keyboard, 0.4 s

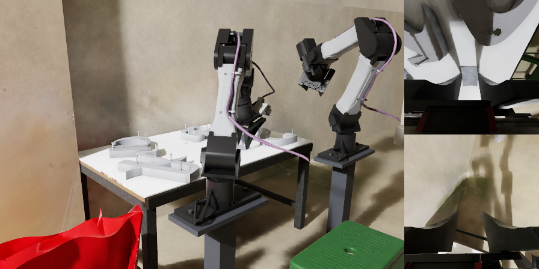R 458 214 1479, 44 43 79, 77 27 -58, 60. L 143 362 1214, 22 95 21, 69 0 -73, 42. Camera 378, 0 26 96, 100 0 0

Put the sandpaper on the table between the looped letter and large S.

R> x1 L> a36 r50 w22 i4 q3 x42
